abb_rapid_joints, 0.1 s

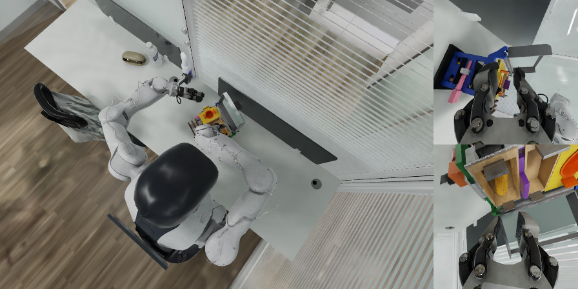R joints 23 -94 -23 -93 -31 -38 69, 411 78 232, 49 -2 -87, 53 80 28, 29. L joints 56 -30 -51 -72 -55 -7 -52, 504 309 212, 54 -78 -31, 19 -24 95, 24. Camera 139 -96 1312, 17 13 -98, 63 -77 1
T_ROB_R: MoveAbsJ [22.9,-94.2,-23.1,-92.9,-30.7,-37.9,68.9], vmax, fine, tool0;
T_ROB_R: g_MoveTo 29.1;
T_ROB_L: MoveAbsJ [55.8,-29.8,-50.5,-71.7,-54.6,-6.8,-52.2], vmax, fine, tool0;
T_ROB_L: g_MoveTo 24.0;

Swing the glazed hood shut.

T_ROB_R: MoveAbsJ [22.9,-92.6,-21.7,-92.5,-29.4,-37.4,68.1], vmax, fine, tool0;
T_ROB_R: g_MoveTo 24.5;
T_ROB_L: g_MoveTo 23.7;
